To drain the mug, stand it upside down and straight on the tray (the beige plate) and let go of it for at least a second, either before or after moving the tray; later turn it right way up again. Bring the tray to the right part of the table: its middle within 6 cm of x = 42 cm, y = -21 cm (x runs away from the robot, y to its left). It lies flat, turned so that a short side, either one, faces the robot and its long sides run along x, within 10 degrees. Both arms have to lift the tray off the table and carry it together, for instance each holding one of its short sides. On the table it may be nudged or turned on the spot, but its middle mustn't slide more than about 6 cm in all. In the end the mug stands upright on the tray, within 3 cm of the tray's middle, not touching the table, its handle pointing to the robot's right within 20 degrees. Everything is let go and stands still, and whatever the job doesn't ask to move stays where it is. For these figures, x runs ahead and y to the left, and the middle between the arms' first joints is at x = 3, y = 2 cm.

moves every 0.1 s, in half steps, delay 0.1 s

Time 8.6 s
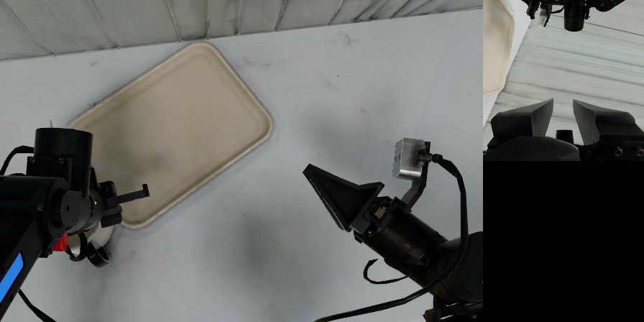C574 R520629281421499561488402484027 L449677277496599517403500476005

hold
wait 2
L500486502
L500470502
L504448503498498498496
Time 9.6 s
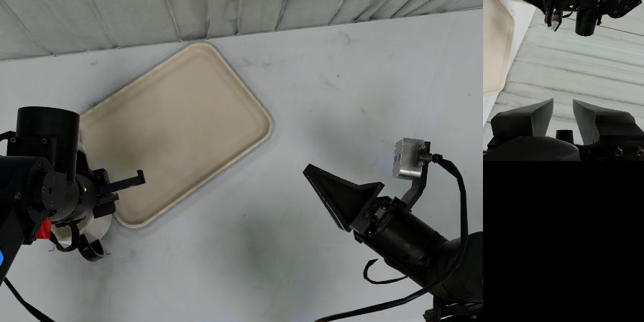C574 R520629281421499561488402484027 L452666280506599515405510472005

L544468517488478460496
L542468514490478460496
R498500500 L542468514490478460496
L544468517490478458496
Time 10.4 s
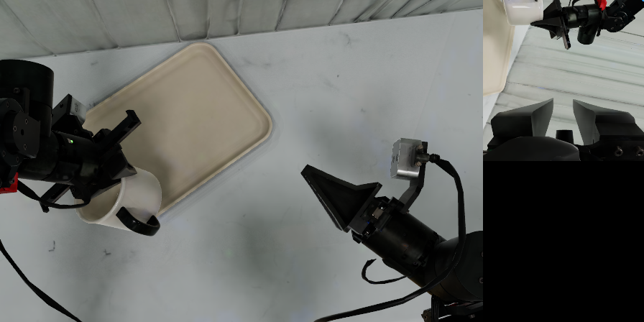C574 R520629281421499561488402484027 L467657288549587510430546445005

R498500502 L546468517491480454496
R498502502 L548468517491480454496
R495502503 L550466519491478452496
R495500503 L550468517489478452496
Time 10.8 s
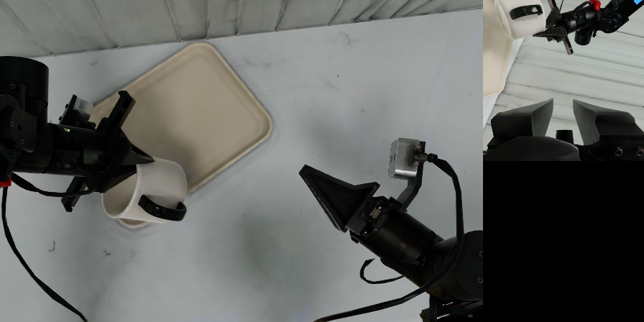C574 R519630281421499561488402484027 L474654291566574513451557434005

R497500504 L548468517489480450496
R497500504 L548466519491480450496
R496502501 L550466517491480450496
R496502501 L550462517491480448496
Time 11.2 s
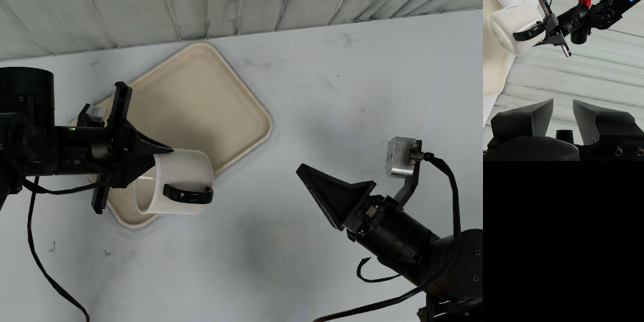C574 R518630281421499561488402484027 L480654294580557520476560424005

R495502503 L552454518493482448496
R495502503 L554452518496484447496
R495502503 L552454516495484449496
R495500503 L551454513495486449496
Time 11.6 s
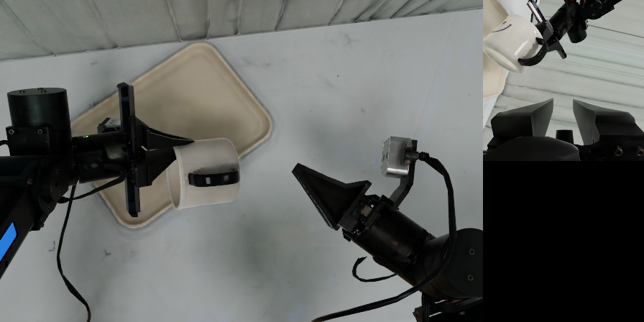C574 R517630281420499561488402484027 L488652296588536531504558419005

R495500503 L547452513497488451496
R497500504 L535456507501494464496
R497502504 L530466504500496472496
R497502504 L526472504500496476496
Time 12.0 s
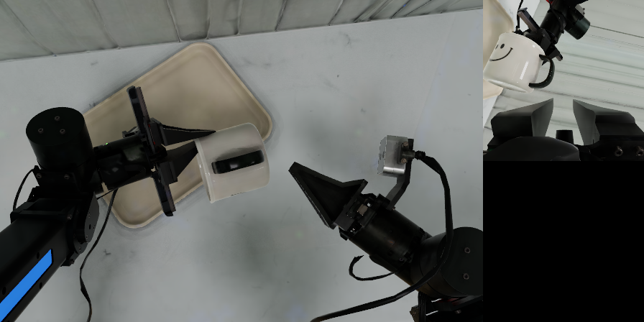C574 R516630282421499561488402484027 L494649298590519538523554419005

L524478503499494478496
R498500502 L522478503499494480496
L516478504500496484496
R498502502 L516478504502496486496
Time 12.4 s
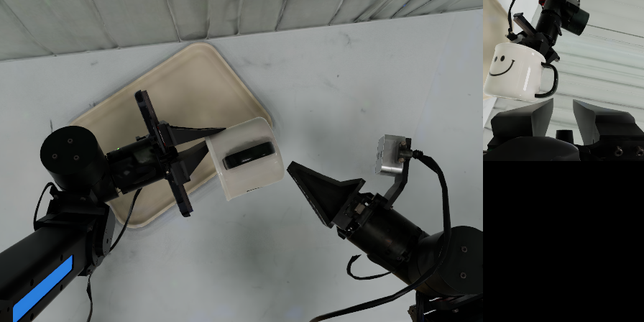C574 R516630282421499561488402484027 L498648299590509542533548419005

L516480504502496484496
L518482505502494484496
L512482500502498488496
L506482501503500494496
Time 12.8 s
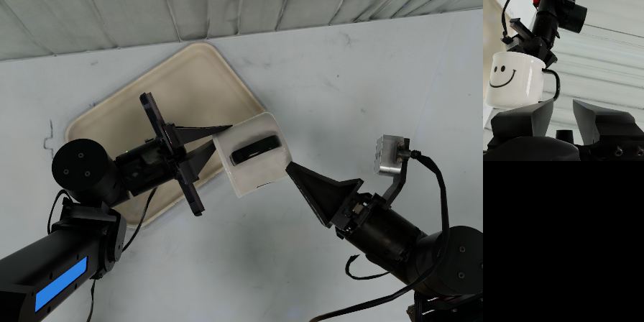C574 R516630282421499561488402484027 L500647300589503545539544419005

L502484500
L502486500
L502486500
L502484500
L502486500
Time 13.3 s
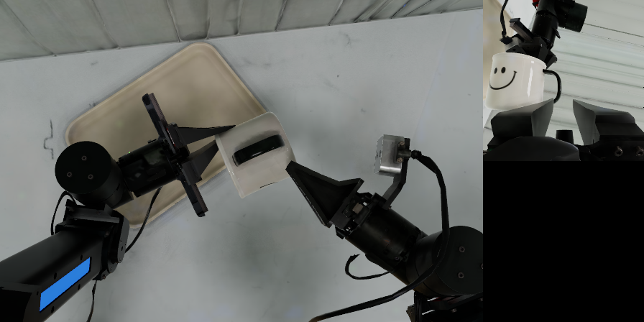C574 R516630282421499561488402484027 L500647300589503545540543419005

L502488500
L502490500
L502494500
hold
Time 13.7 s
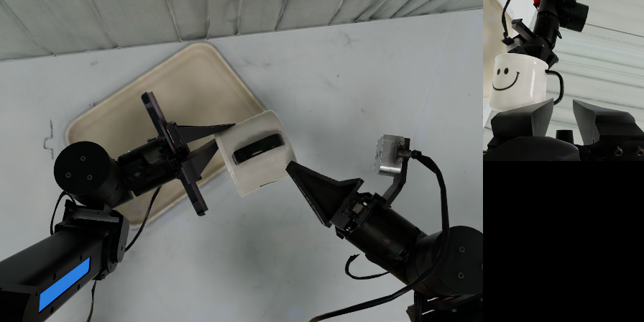C574 R516630282421499561488402484027 L500646300589502545540544420005

hold
hold
R489502506503498505500
R480504511507498507500
R474500514509498509500
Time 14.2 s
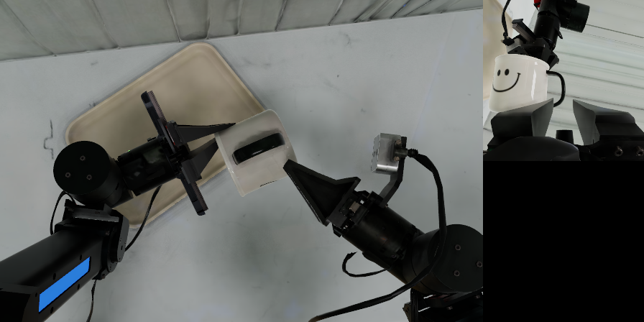C574 R514632283420497560490402482027 L500646300589502545540544420005

R473494516509498509500
R476494515507498509500
R480496513503500505500
R484498512
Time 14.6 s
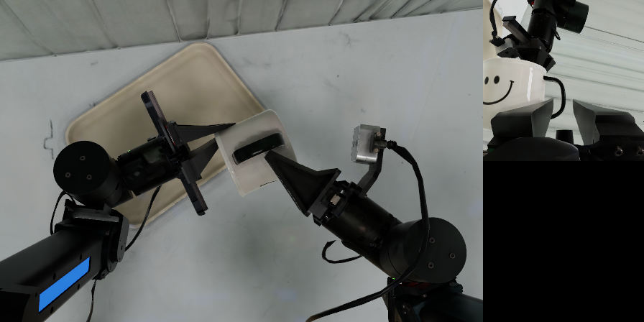C574 R509631286420490559494403476027 L500646300589502545540544420005

R486500510
R489504508
R491506507
R491506507
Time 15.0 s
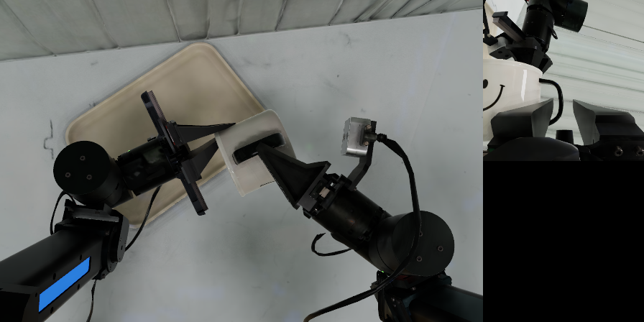C574 R506630288420489559495403476027 L500646300589502545540544420005

R489506508
R491506507
R497508504496498499473
R500508500496498499473
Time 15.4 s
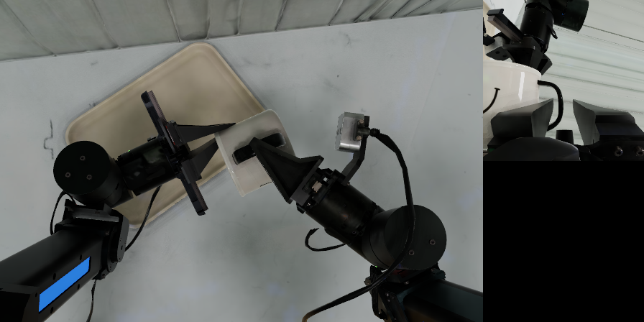C574 R505630289420490559495403476020 L500646300589502545540544420005

R500506500496500499487
R500502500498500500493
R500502500498500500493
R500502498498498500493
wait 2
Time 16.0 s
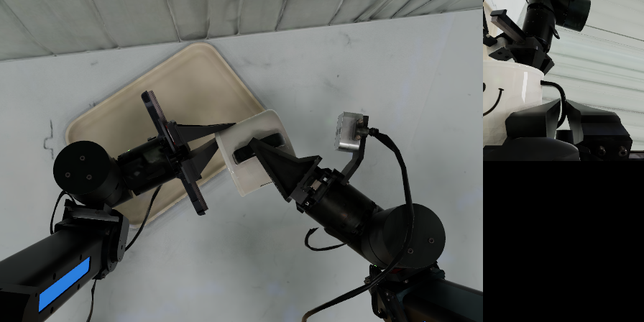C574 R505630289420490560494403477007 L501645300589501545540544419005

hold
hold
R500498498 L500504500502500500534
R500492498 L500508500502500500534
R500490500 L498508500500500500525
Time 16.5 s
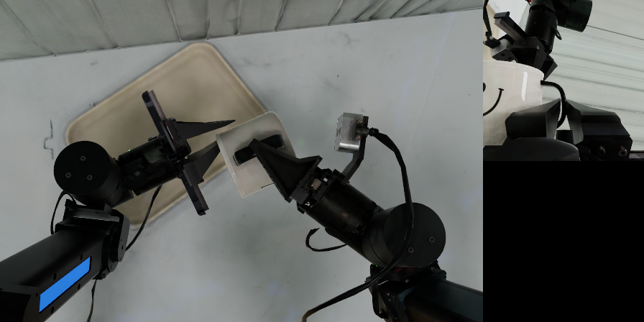C574 R505632289420494559493402481007 L501644300589500545540546420031

R500482502508502503493 L498512500496500499506
R500478502510502503493 L485514492
R500478502510502503493 L472516486
R500478502510502503493 L449516474
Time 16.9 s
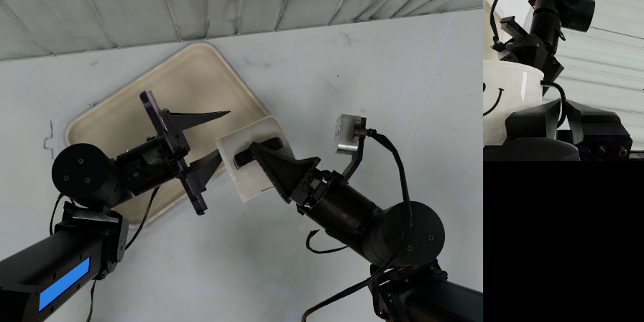C574 R505633289419494559493402481007 L499645299589500545540547421037

R497480504512500502493 L436510466496500501500
R498482502510500501493 L451510475
R488494502517496492493 L465512479503500508500
R477504505522490485493 L470516473506498513500
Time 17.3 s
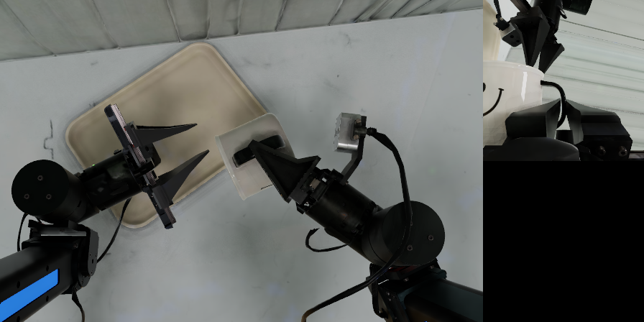C574 R504632289419493558492403478007 L489645294589501546540548422037

R467514505530484478493 L468518473512498518500
R461522502532480472493 L469520477513496520500
R461528502535480471493 L475520478515496522500
R461530502535480471493 L477520478515496522500
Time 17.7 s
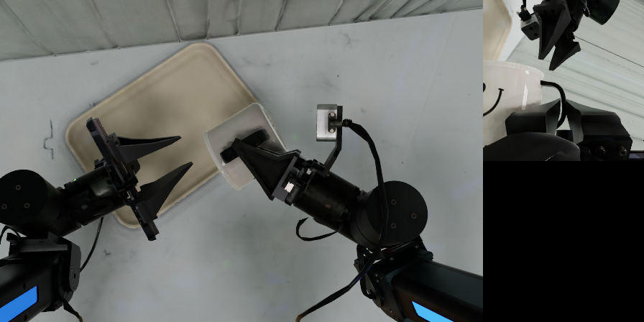C574 R498636291412497548482410460007 L484645290588506548535561429037

R465532503535480471493 L479520481515496522500
R465532503535480471493 L478522483515496522500
R467534503537480471493 L478520483515496522500
R467536503537480471493 L478520485515496522500
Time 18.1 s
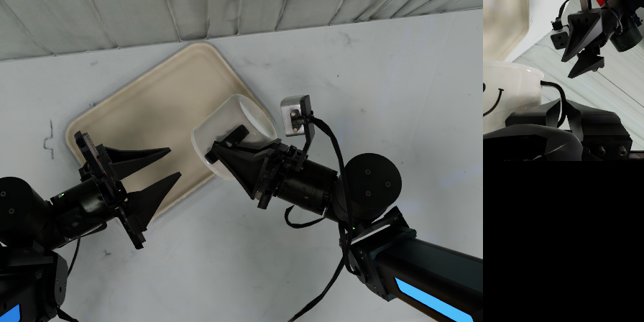C574 R492643292407506537472423442007 L480646287586511550527574438037

R469538504535478471493 L482518487515494522500
R469540506535478471493 L482520487515494522500
R471542506535478471493 L484518487515494522500
R473542504535478471493 L484518487517494525500
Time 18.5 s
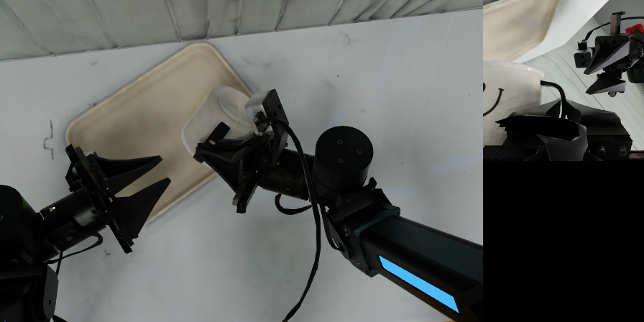C574 R486651294405517527468442425007 L477647285582516555518584449037

R475542506535478471493 L485516490517496525500
R477542507535476471493 L485516490515496522500
R478544509535476471493 L487516490515494522500
R479546507535476471493 L489516492515494522500
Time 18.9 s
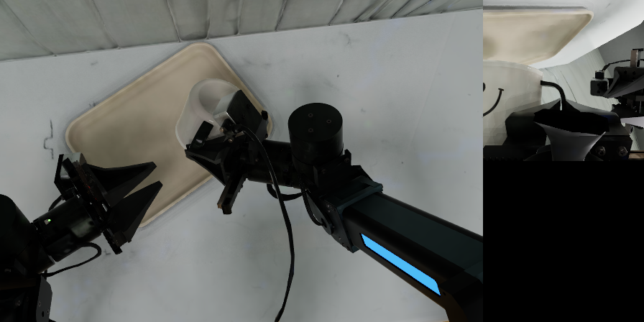C574 R483658296406529520469460414007 L475647283579520558507591459037

R480546509535476471493 L491516495517494523500
R482546512535478471493 L493516495517496523500
R486546514532478472493 L495512495515496522500
R488546514530478474493 L497510495515496522500
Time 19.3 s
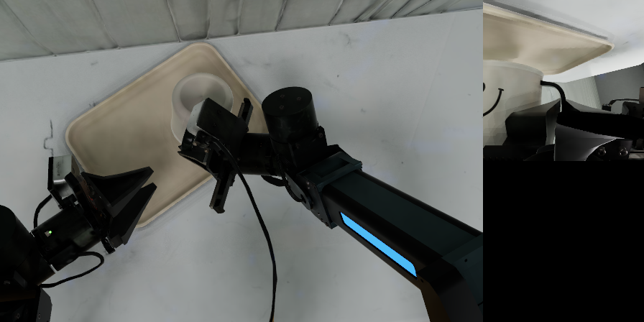C574 R479667298411543515476483404007 L474648283574522563496596471037

R491542509523484481493 L497512495510496516500
R493538503516488488493 L497514495504498511500
R494534499509492495493 L496512497501498506500
R496530499504494501493 L498510498
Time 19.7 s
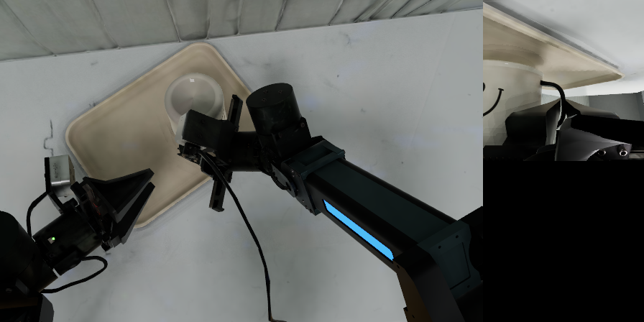C574 R479677300416552513483497402007 L474648283571524566487597479037

R496520499 L499512496
R496514499 L499510496
R498510498500498502520 L499510496
R499508496498498500520 L498510498
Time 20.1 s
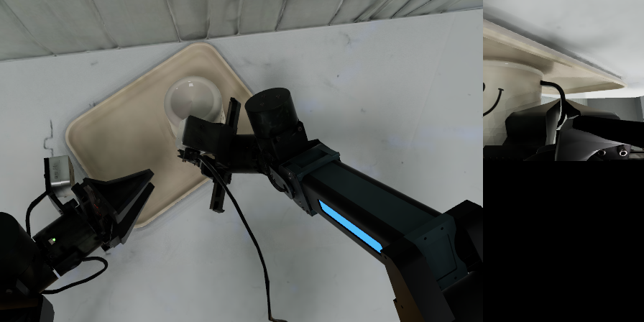C574 R478679301415550514484501401012 L473649282571524566487597479037

R501508494496498499514 L500506498
R503512490492498497500 L500504498
R504514488492498497500
R504516488492500499500
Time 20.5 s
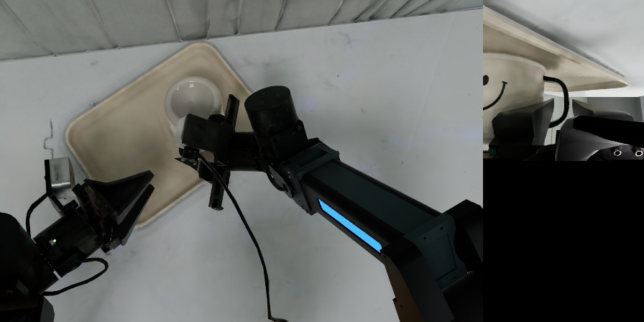C574 R477678301415550514484502401026 L473649282571525566487597478037

R503514490494500499500
R511504492
R519494495
R523488497
